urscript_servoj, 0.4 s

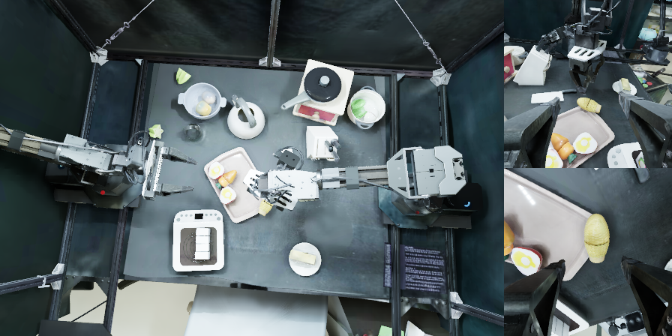R joints 4 20 -3 1 71 122, -44 -16 109, -1 1 -100, -46 -89 -1, 57. L joints -8 -52 79 -14 -22 5, -15 186 230, -5 -99 -9, -99 4 16, 62. Camera -159 23 1057, 20 1 -98, 7 -100 0
servoj([0.0673, 0.3460, -0.0478, 0.0137, 1.2398, 2.1362]) # right
rq_move(22) # right
servoj([-0.1399, -0.9117, 1.3729, -0.2506, -0.3911, 0.0803]) # left
rq_move(0) # left

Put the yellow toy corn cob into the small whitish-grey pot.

servoj([0.0773, 0.3757, -0.0524, 0.0164, 1.2460, 2.1447]) # right
rq_move(17) # right
